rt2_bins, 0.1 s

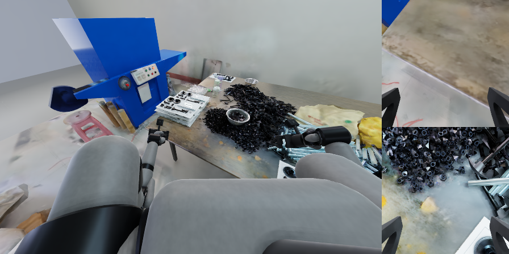R 417 -445 189, 51 3 -86, 5 -100 -1, 89. L 594 294 73, 75 15 -64, 0 -97 -23, 89. Base. Camera 65 60 685, 70 0 -72, -1 -100 0

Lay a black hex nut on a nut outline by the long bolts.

0 128 128 128 128 128 128 3 128 128 128 128 128 128 3 132 129 129
